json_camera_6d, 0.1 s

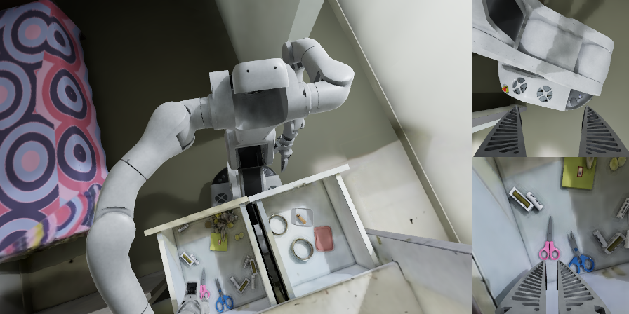R -137 552 856, 0 35 94, 100 -3 1, 20. L 249 36 1351, -9 59 80, -43 -75 50, 119. Base. Camera 1055, 0 -23 -97
{"right": {"position": [-0.137, 0.552, 0.856], "rotation": [-0.027, -0.938, 0.347, 1.000, -0.027, 0.006], "gripper": 0.020}, "left": {"position": [0.249, 0.036, 1.351], "rotation": [-0.897, 0.303, -0.323, -0.433, -0.750, 0.499], "gripper": 0.119}, "base": [0.000, 0.000, 0.000]}

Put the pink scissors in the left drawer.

{"right": {"position": [-0.139, 0.555, 0.860], "rotation": [-0.028, -0.937, 0.347, 1.000, -0.027, 0.006], "gripper": 0.020}, "left": {"position": [0.249, 0.036, 1.351], "rotation": [-0.897, 0.302, -0.322, -0.432, -0.751, 0.499], "gripper": 0.119}, "base": [0.000, 0.000, 0.000]}
